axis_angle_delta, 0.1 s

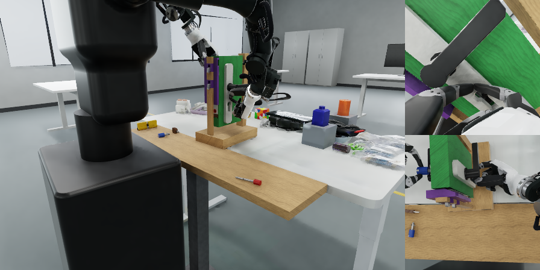R 435 -12 180, -16 99 -1, 70 11 -71, 0, tips -3 127 199, -4 148 204, -13 120 143, -34 125 145, -52 130 146. L 418 75 299, -16 -62 -77, 94 13 -30, 19, tips 11 117 205, 12 157 210, 20 120 144, 41 126 145, 59 131 145. Camera -231 -769 348, 55 78 -30, 81 -58 -1

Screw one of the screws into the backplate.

right position: 0.0 0.0 0.0; index: 0.0 -0.1 0.0
left position: 0.0 -0.5 0.0; rotation: -0.90 0.43 -0.03 0.4; gripper: 0.0; thumb: 0.0 0.0 0.0; index: 0.0 -0.1 0.0; middle: 0.0 0.0 0.0
